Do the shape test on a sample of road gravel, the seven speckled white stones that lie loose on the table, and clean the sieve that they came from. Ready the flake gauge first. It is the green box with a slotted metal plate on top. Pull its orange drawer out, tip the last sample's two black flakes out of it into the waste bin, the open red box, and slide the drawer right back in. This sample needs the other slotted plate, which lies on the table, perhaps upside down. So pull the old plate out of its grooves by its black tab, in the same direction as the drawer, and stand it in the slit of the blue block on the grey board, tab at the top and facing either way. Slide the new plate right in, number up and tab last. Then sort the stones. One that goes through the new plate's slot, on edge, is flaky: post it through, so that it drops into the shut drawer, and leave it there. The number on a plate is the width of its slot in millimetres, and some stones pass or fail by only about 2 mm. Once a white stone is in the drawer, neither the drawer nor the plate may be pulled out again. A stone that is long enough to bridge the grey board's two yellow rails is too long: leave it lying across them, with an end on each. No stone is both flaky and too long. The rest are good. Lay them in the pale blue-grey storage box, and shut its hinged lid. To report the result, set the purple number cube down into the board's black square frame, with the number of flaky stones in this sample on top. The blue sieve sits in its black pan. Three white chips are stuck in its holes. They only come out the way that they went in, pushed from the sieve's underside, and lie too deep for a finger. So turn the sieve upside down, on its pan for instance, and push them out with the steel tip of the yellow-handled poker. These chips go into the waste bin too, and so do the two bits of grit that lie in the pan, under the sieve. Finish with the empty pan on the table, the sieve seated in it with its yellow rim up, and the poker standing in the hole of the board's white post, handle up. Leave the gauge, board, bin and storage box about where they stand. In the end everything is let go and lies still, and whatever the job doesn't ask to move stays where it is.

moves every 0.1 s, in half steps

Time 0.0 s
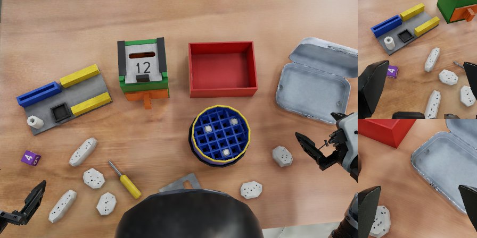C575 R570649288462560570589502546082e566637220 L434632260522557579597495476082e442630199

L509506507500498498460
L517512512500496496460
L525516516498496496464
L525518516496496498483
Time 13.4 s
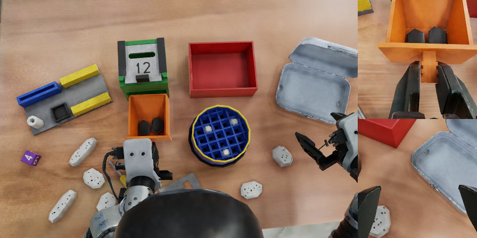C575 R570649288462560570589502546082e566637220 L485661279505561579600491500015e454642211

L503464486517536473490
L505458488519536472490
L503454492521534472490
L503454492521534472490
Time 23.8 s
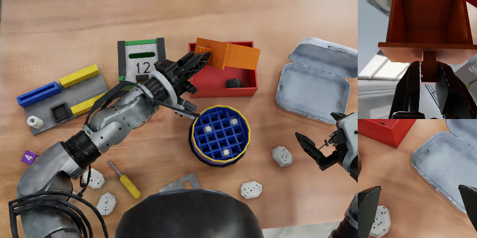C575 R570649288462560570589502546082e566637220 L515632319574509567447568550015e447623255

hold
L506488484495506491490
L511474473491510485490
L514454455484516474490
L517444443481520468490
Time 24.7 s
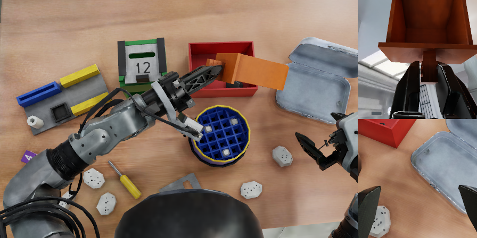C575 R570649288462560570589502546082e566637220 L519616304586495551480588542015e442622251

L491458449476516461490
L484462452474514459490
L477474464477510466490
L479480470481508468490
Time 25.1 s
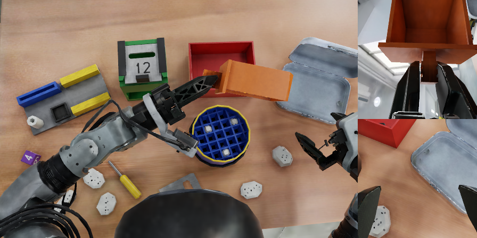C575 R570649288462560570589502546082e566637220 L516610297587483547503595530015e440623246

L476486474483508472490
L486492483488506483490
L484496482488506483490
L482502480486506483490
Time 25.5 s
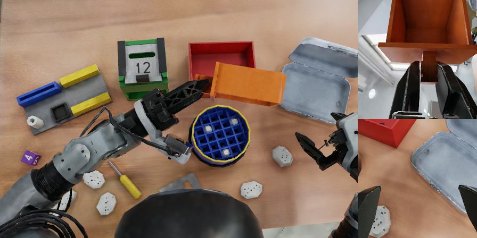C575 R570649288462560570589502546082e566637220 L513608294585476546515596522015e438624243

L474506475482506478490
L480502478486506481490
L480506480488506483490
L478510480488506483490
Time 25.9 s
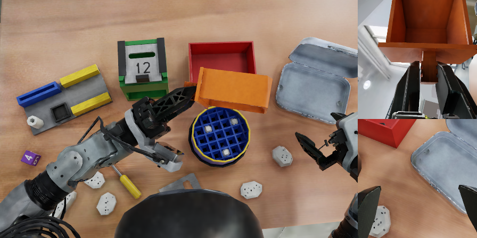C575 R570649288462560570589502546082e566637220 L509608291583470546526595515015e435624238

L474516479486508483490
L474516479486508483490
L479512484487506487490
L479516484489506487490
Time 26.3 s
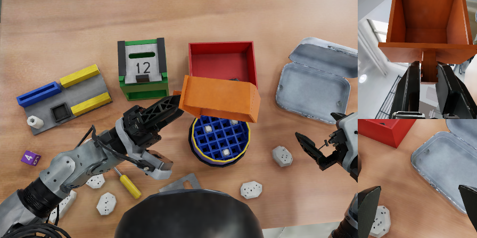C575 R570649288462560570589502546082e566637220 L504610288582465546535593508015e434624234

L477518484487506487490
L476526482485506487490
L474524481485506487490
L474524479487506487490
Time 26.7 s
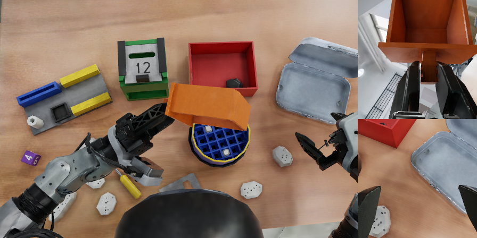C575 R570649288462560570589502546082e566637220 L500612285580462546542591502015e432623231

L477520484489504489490
L479522484487504489490
L480526482485504489490
L478530482483504488490
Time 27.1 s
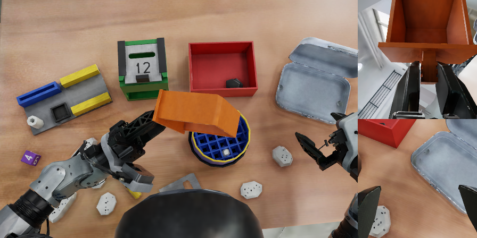C575 R570649288462560570589502546082e566637220 L497615283578459546548588497015e432623229

L478530480483504488490
L480530480483504488490
L480532480483504490490
L482534480483504490490
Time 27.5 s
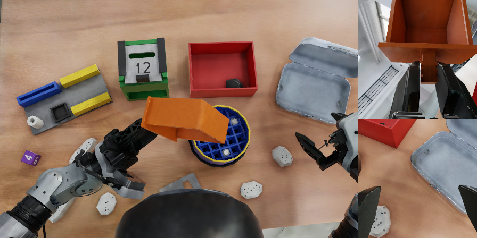C575 R570649288462560570589502546082e566637220 L493618281576457549554584490015e431623226

L482536480483504492490
L484538478483504492490
L484538478483504492490
L484538478481504492490
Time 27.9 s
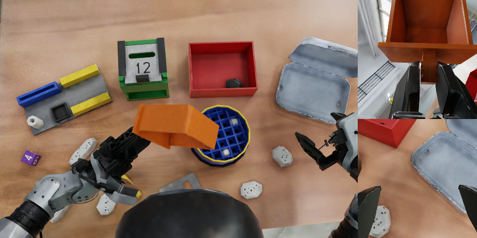C575 R570649288462560570589502546082e566637220 L490623279574457551558580484015e431623224

L484538476481504492490
L488532481484502494490
L490532481482502494490
L490536481481500492490
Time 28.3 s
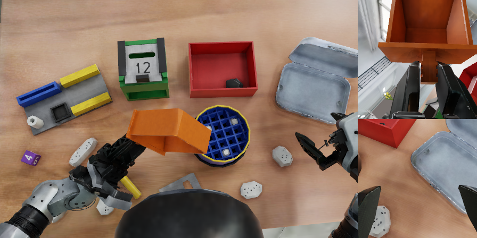C575 R570649288462560570589502546082e566637220 L487627277573458554560577479015e431623223

L488540479477500492490e504510474
L486540479477498492490
L486538479477500492490
L492528483484500494490
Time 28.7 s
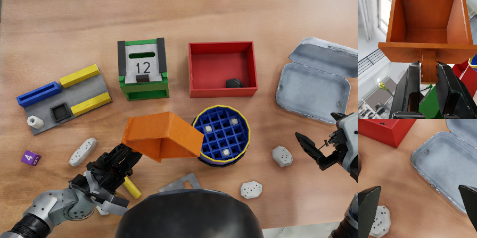C575 R570649288462560570589502546082e566637220 L485632275570460559564572473015e432625220

L492530483481498492490
L492536481475496492490
L490542479471494491490
L492538481473494491490
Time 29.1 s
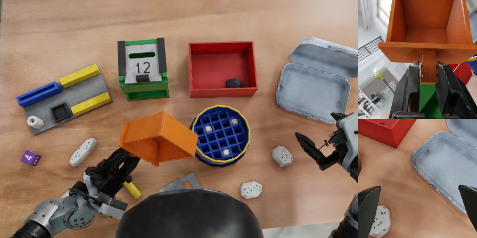C575 R570649288462560570589502546082e566637220 L483636274566464565567567468015e432625217

L494540483471490491490
L494542483467488491490
L496542484465488491490
L500542484463488490490
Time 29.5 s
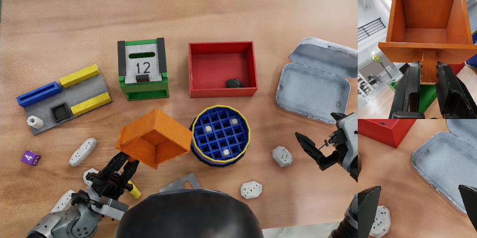C575 R570649288462560570589502546082e566637220 L482641273559471575573559465015e433625214

L502544484461484490490
L502538484467488491490
L504538484465486491490
L506540484461484488490
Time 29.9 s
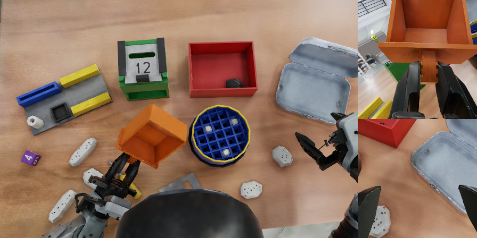C575 R570649288462560570589502546082e566637220 L481646273550482585579549463015e433625211

L507544487455480488490
L509542489453478485490
L509538491453478485490
L511536491453476483490e515506469
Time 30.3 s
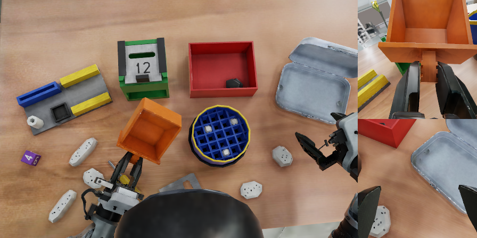C575 R570649288462560570589502546082e566637220 L481651274536500593588535466015e434625208

L515534493455476484490e519512470
L514528497457476484490
L516524500459478486490
L516524498459478486490
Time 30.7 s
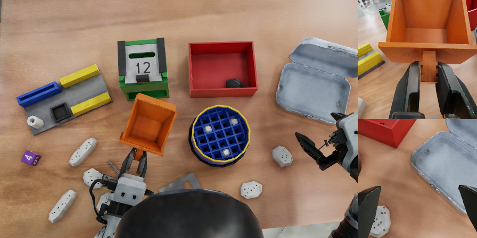C575 R570649288462560570589502546082e566637220 L482655276521518596595520476015e437628206

L515520493471484489490
L513520491471486491490
L513520491471486491490
L515516493473486489490
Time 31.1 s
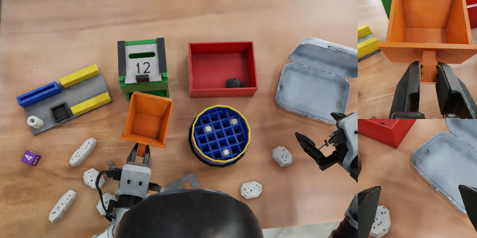C575 R570649288462560570589502546082e566637220 L483657278511532594598512484015e441633207

L513518491473488489490
L513518491475488492490
L513516491475488492490
L513516489479490492490
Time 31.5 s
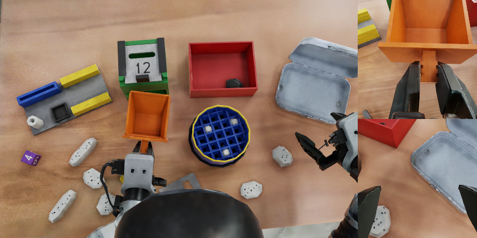C575 R570649288462560570589502546082e566637220 L483658279504542591600506492015e445637209

L511516489481492492490
L511516489481494492490
L513514491483494492490
L513514489482494494490
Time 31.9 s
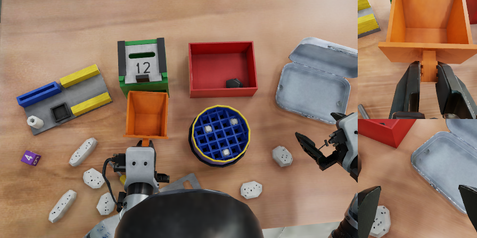C575 R570649288462560570589502546082e566637220 L484659280500550587600503498015e449640211

L513512491482492494490
L511512489484494494490
L511512489484496494490
L511514489484496494490
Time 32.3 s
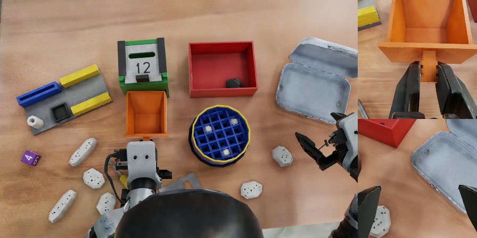C575 R570649288462560570589502546082e566637220 L484660281496556583600501504015e452642214

L513512491485494493490
L513516491483494492490
L511516491482492494490
L511516491484496494490
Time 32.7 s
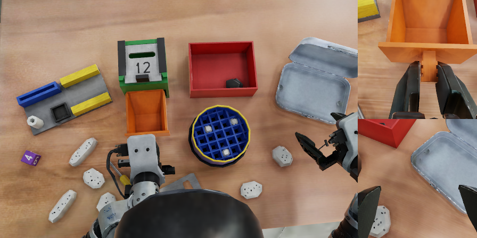C575 R570649288462560570589502546082e566637220 L485661281494562579600498510015e456644216

L509512489488498497490
L507510489492502499490
L507508489
L509508489
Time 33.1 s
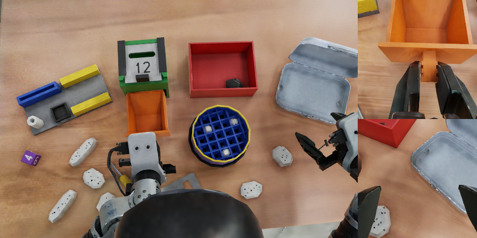C575 R570649288462560570589502546082e566637220 L485662281493564577599498511015e457645217

L509508491
L509506491
L507504495
L504502496
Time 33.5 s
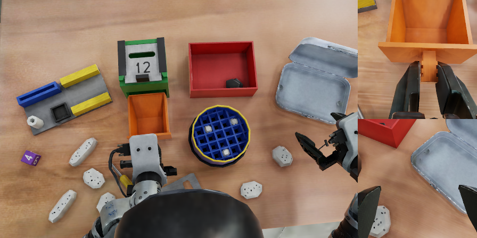C575 R570649288462560570589502546082e566637220 L486662280494565576599498510015e457645217

hold
hold
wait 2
L500498502
L499498506
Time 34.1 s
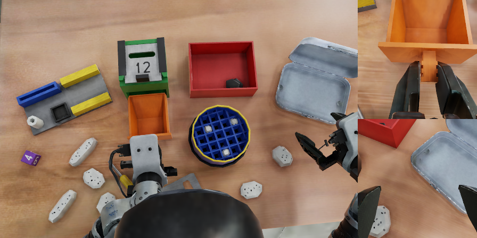C575 R570649288462560570589502546082e566637220 L486662280494565576599498510015e457645217

L499498508
L497500508500498500490
L499502508
L499502508
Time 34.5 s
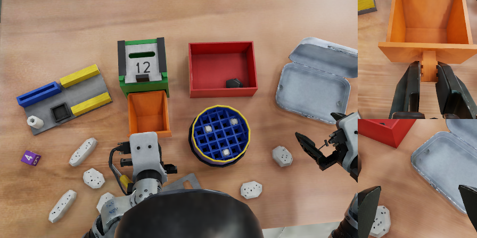C575 R570649288462560570589502546082e566637220 L486662281494565576599498510015e458645218

L499500510
L499502508
L499500508
L497500508
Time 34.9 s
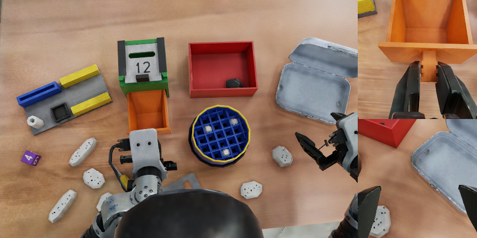C575 R570649288462560570589502546082e566637220 L485662283493564576599498511015e458645219

L499500508
L499500508e512504501
L499500508e512504499
L497502508
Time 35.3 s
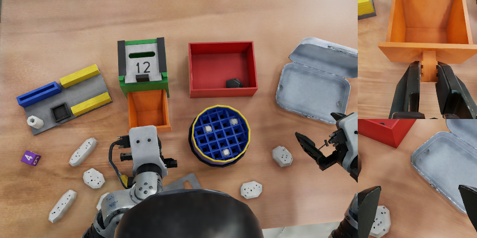C575 R570649288462560570589502546082e566637220 L485662284494565576599497511015e459645219

L497502508
L497502510
L497502510
L499502508
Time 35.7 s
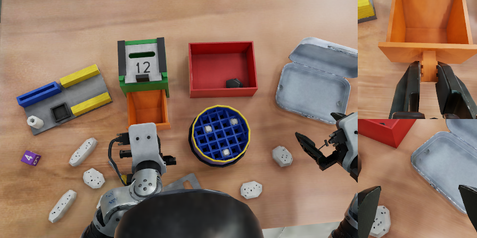C575 R570649288462560570589502546082e566637220 L485662285493565576599498511015e460646221

L499500508
L499500508
L499500510
L499500510
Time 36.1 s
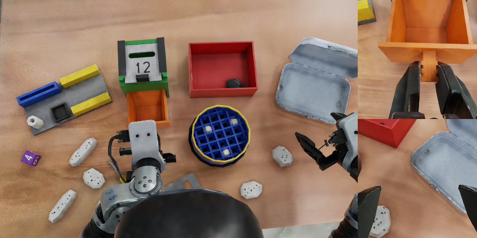C575 R570649288462560570589502546082e566637220 L485662287493565576599498511015e460646222

L499500508
L499500508
L499500508
L499500510
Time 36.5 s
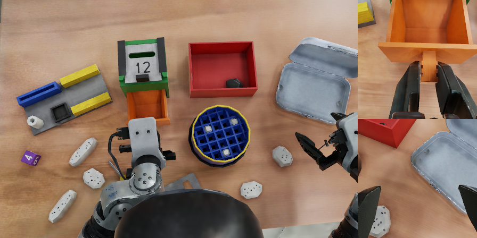C575 R570649288462560570589502546082e566637220 L485662288493565576599498511015e460646223

L499500510
L499500510e510502503
L499500506e510502499
hold
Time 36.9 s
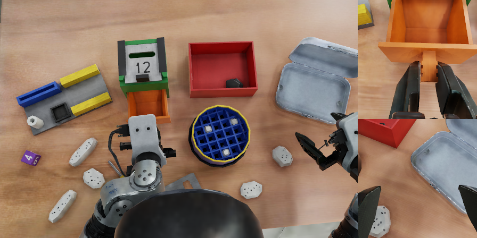C575 R570649288462560570589502546082e566637220 L485662289494565576599497511015e461646223

hold
hold
hold
L498502504502500500490
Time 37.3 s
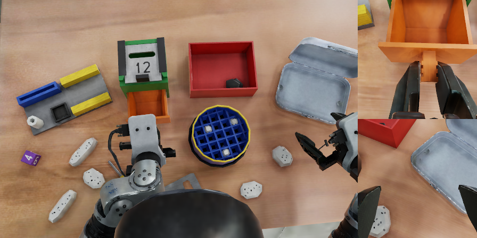C575 R570649288462560570589502546082e566637220 L485662289494565576599497511015e461646223

L497504506502502498490
L497504508
L497504508
L499504508
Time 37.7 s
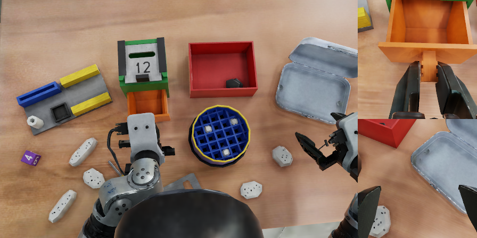C575 R570649288462560570589502546082e566637220 L485662291495564577599496510015e461646224

L499504508
L499504508
L499504506
L500502504
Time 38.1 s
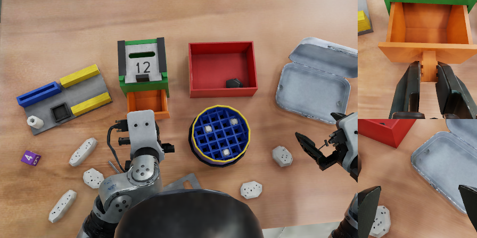C575 R570649288462560570589502546082e566637220 L484662292495564577599496510015e461646225

L500502504
L499502506
L499502508
L499502508
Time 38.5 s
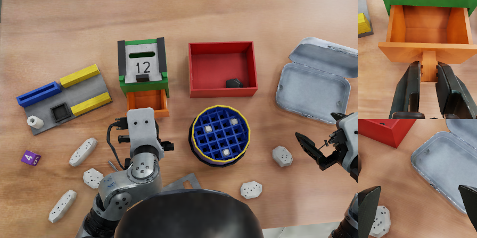C575 R570649288462560570589502546082e566637220 L484662293494564577599497510015e461645226

L499502508
L499502506
L497502506
L499502506
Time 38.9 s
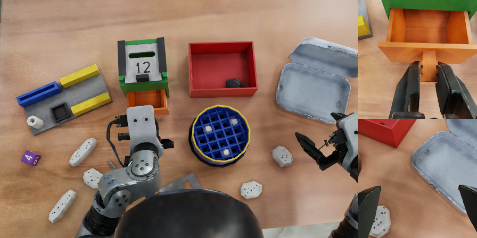C575 R570649288462560570589502546082e566637220 L484662294495564577599497510015e461645227

L499502508
L499502508
L497504508
L499502506
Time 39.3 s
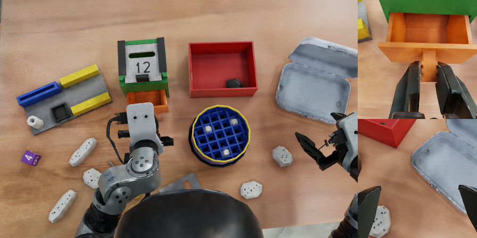C575 R570649288462560570589502546082e566637220 L484662295495564577599497510015e461645228

L499502506
L499502508
L499502508
L499502508
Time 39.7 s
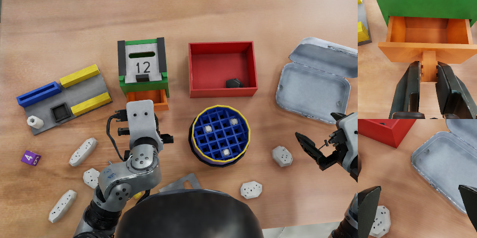C575 R570649288462560570589502546082e566637220 L484662297494564577599497510015e461645229

L499502508
L499502506
L499504506
L499502508
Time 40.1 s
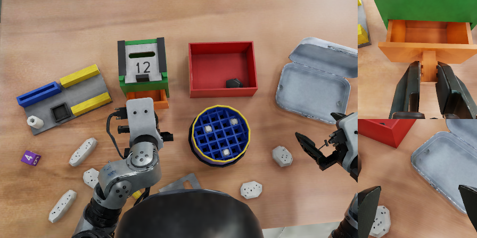C575 R570649288462560570589502546082e566637220 L484662298494564577599497510015e461645230

L499502508
L499502508
L499504508
L499504506
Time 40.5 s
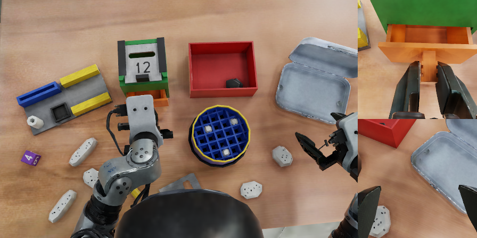C575 R570649288462560570589502546082e566637220 L484662299494564577599497510015e461645231

L499502506
L500500500
L500500500
hold
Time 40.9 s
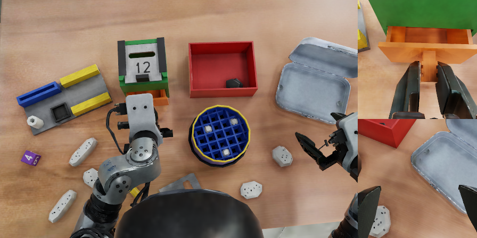C575 R570649288462560570589502546082e566637220 L483662300495564577599496510015e461645231

hold
hold
L502500502
L502500504
L501502506
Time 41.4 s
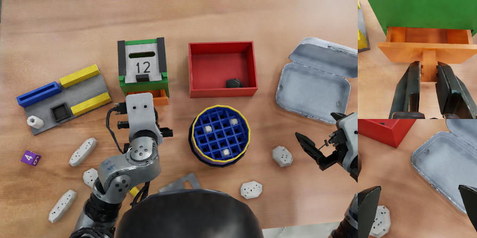C575 R570649288462560570589502546082e566637220 L483662300495564577599497510015e461645232

L499502508
L499502510502500500490
L499502510
L499502510
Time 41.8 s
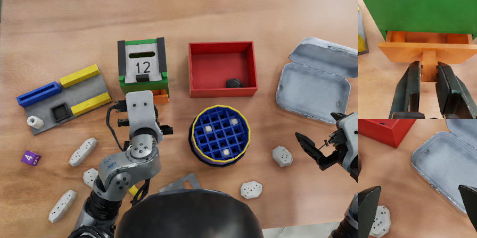C575 R570649288462560570589502546082e566637220 L484662301495564577599496510015e461644233

L500500500
L500500500
hold
hold
